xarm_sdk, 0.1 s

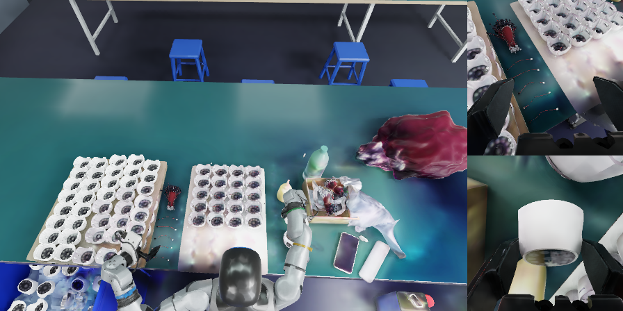R 345 -207 74, 3 0 -100, -38 93 -1, 60. L 164 347 210, 72 -39 -58, -46 -89 4, 82. Camera -121 16 1184, 57 3 -82, 4 -100 -1
right.set_servo_cartesian([345.1, -206.8, 74.1, -179.2, 1.4, -157.9])
right.set_gripper_position(628)
left.set_servo_cartesian([164.4, 347.3, 209.9, 176.0, -54.7, -24.0])
left.set_gripper_position(848)

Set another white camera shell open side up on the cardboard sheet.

right.set_servo_cartesian([346.7, -209.7, 76.9, -178.1, 1.4, -158.0])
right.set_gripper_position(486)
left.set_servo_cartesian([164.4, 347.2, 210.0, 176.1, -54.7, -24.0])
